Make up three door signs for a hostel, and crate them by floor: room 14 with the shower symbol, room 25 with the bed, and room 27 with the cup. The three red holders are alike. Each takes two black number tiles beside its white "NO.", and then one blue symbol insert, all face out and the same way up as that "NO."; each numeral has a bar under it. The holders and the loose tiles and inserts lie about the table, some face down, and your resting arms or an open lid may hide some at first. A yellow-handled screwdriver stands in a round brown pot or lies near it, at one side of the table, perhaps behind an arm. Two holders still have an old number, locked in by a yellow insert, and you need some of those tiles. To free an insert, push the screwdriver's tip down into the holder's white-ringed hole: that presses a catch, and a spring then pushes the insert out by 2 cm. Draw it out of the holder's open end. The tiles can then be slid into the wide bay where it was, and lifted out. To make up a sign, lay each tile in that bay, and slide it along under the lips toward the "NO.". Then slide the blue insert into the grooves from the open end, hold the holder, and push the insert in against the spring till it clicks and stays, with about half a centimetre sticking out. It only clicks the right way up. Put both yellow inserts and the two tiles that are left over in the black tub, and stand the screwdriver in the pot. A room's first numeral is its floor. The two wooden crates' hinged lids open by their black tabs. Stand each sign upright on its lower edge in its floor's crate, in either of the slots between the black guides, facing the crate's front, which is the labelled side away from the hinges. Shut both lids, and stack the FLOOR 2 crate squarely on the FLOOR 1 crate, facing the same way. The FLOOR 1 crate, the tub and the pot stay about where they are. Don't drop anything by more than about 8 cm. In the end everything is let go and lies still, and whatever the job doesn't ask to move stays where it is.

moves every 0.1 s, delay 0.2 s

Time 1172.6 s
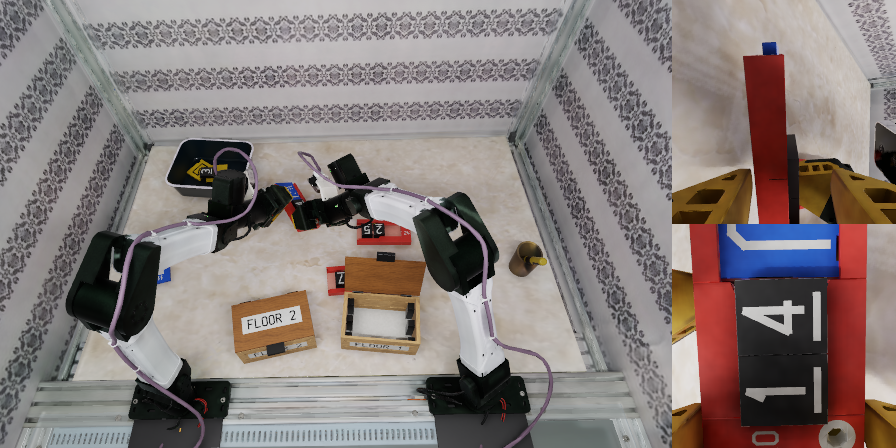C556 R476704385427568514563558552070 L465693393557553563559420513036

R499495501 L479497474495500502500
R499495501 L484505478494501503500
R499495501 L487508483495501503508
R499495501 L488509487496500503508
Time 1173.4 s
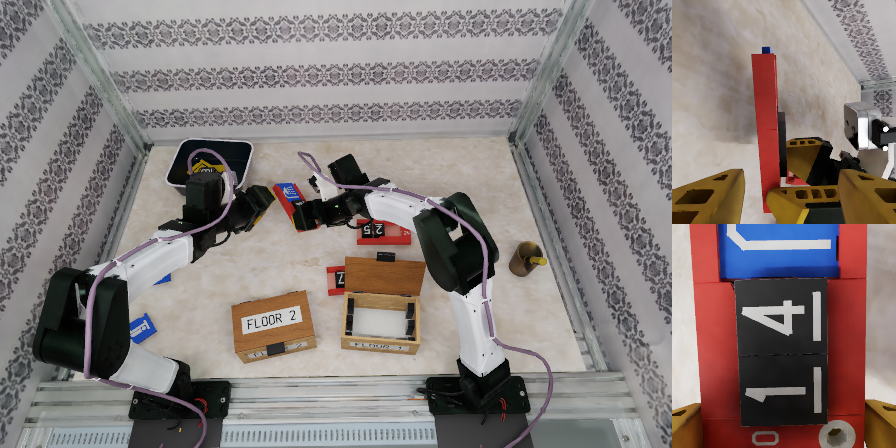C556 R476704384428568513563558552070 L457684385556551565558420513044

R499495501 L504519500496501502500
R500496501 L504520502496501502500
R500496501 L503520502496501502500
R500496501 L503518502496500502500
R500496501 L503515501497500502500
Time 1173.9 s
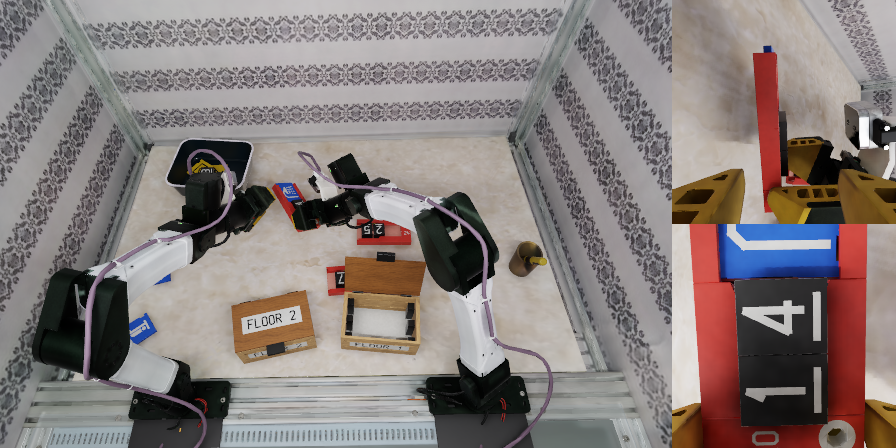C556 R476704384427567513563558552070 L457685385556552565558420513044

R500497501 L503514501497500502500
R500497501 L503514501497500502500
R500497501 L502514501497500502500
R500497501 L501512501497500502500
R500497501 L500507502
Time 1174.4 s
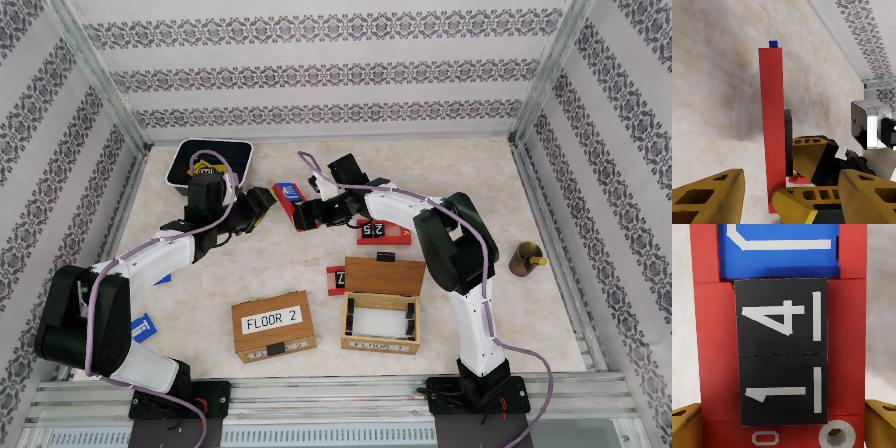C556 R476704384427567513563558552070 L458686385556552564559420514044

R499497500 L500503501
R499497500
R500497501
R500499501
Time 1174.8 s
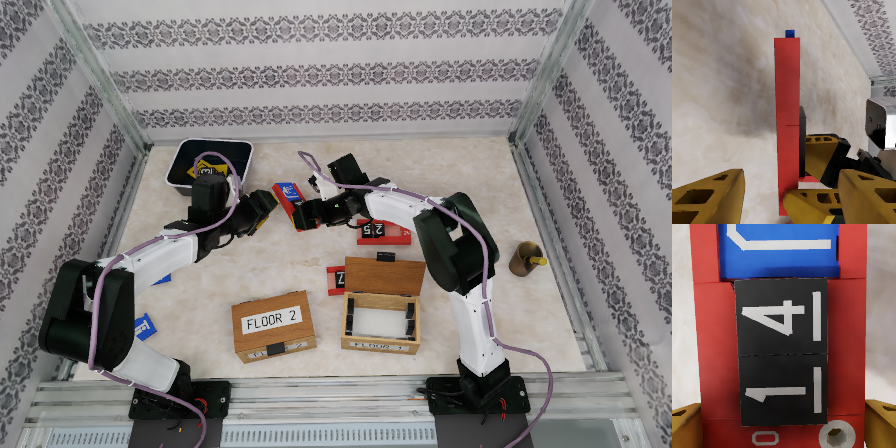C556 R476703385427567513563558552070 L458689385556554563559421515044

hold
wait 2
L504501506501500499500
L509503512502499498500
L513506515501499498500
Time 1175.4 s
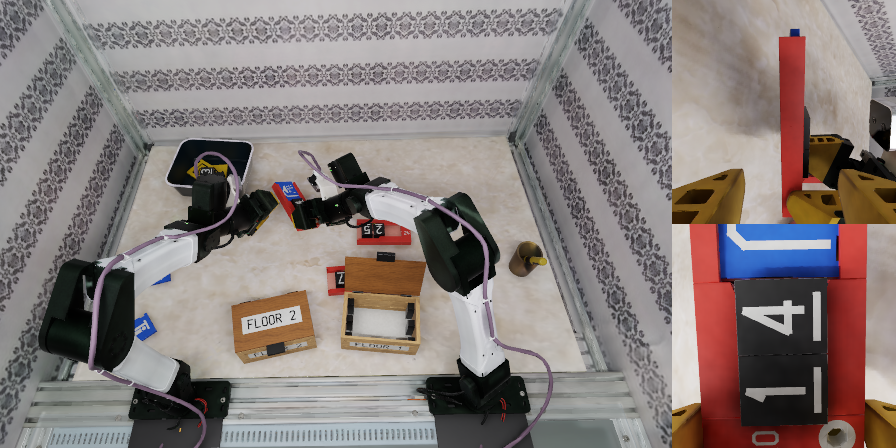C556 R476703385427567514563558552070 L458689385556555563560421516044

L514503516502499498500
L512498515502499497500
L509496514503498497500
L506495511502498497500
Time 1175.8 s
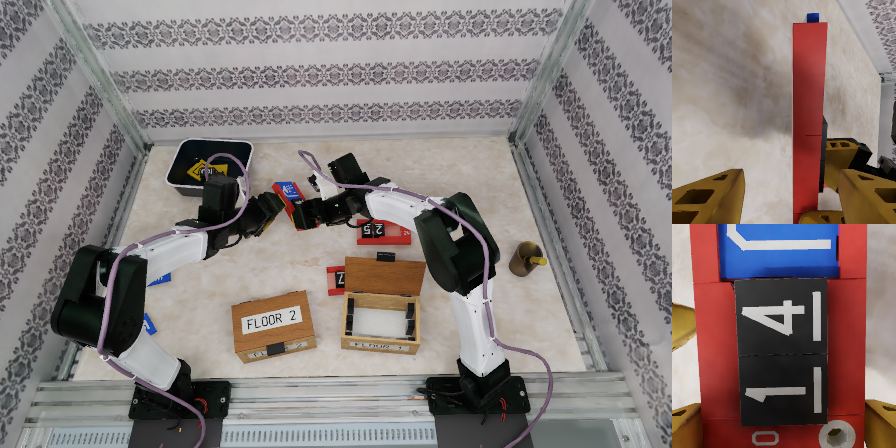C556 R476703385427567514563558552070 L462694387556556561561423516044

L505497509501498497500
L506497509501498497500
L506499509501499497500
L507500509500499497500
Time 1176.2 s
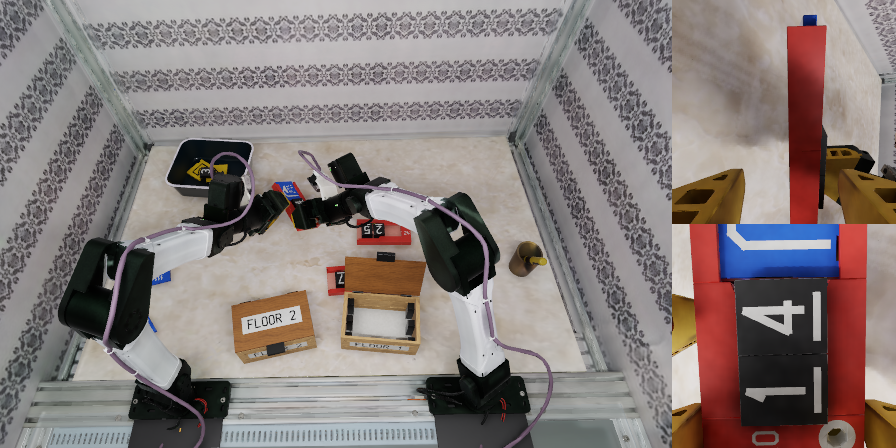C556 R476703385427567514563558552070 L463695389556556561561423515044

L506498508500499497500
L505495507501499497500
L504493505501498497500
L502493505501498497500
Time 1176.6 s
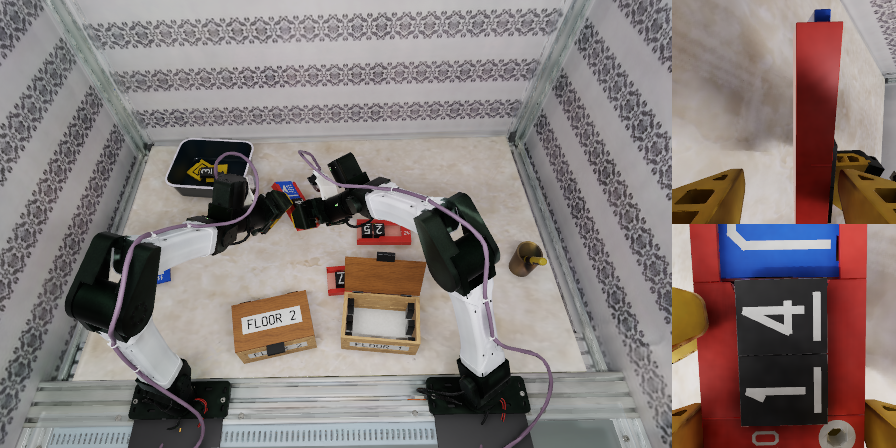C556 R476703385427567514563558552070 L465697391556557561562423516044

L502494504501498497500
L501494505501498497500
L501494504501499497500
L501496503
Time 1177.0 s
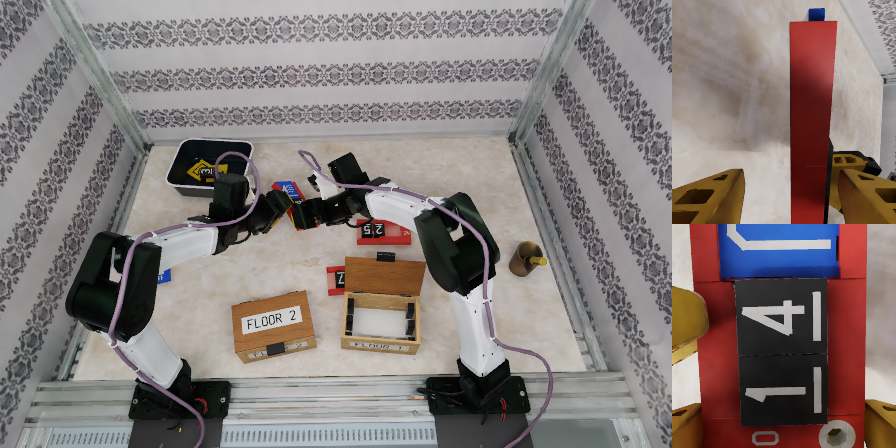C556 R476703385427567514563558552070 L465696391556556561561422516044

L500499501
L500501500
hold
hold
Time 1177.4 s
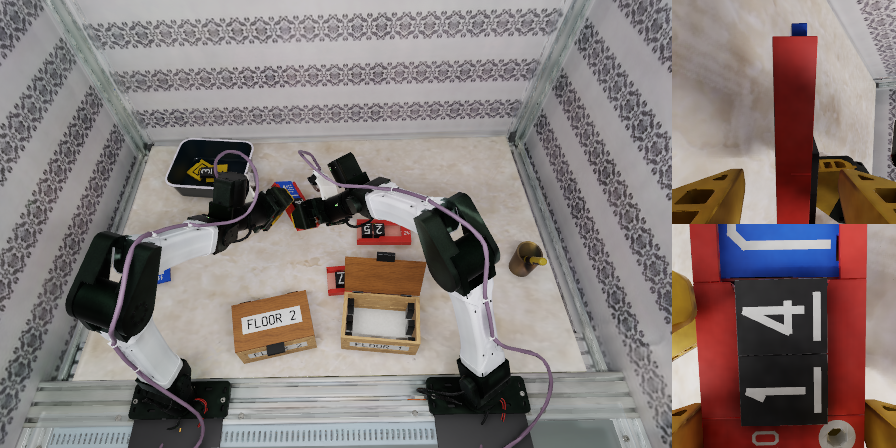C556 R476703385427567514563558552070 L465695392556554562559421515044

hold
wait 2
L499501499500500500464
L499501499500500500464
L500501499500500500481
